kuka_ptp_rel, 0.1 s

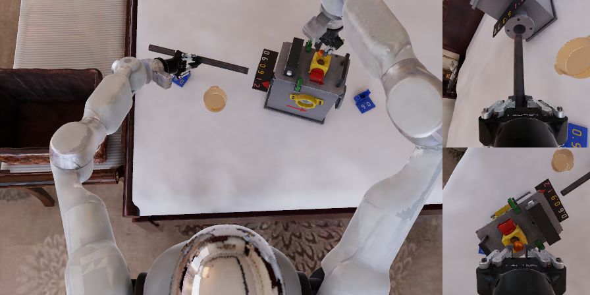R joints 58 67 -115 57 30 23 -68, 648 -290 314, 10 -11 -99, 77 64 0, 21. L joints -7 -67 70 -36 -10 -33 13, 752 65 96, 49 -68 -54, -61 17 -77, 16. Camera 51 11 1278, 31 -1 -95, 0 -100 1

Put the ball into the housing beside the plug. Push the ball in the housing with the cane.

R: PTP_REL {A1 0.05, A2 0.01, A3 -0.21, A4 0.05, A5 -0.29, A6 0.37, A7 0.03}
R: GRIP(0.0)
L: PTP_REL {A1 0.32, A2 -0.15, A3 -1.23, A4 0.35, A5 1.03, A6 -0.35, A7 0.39}
L: GRIP(0.0)
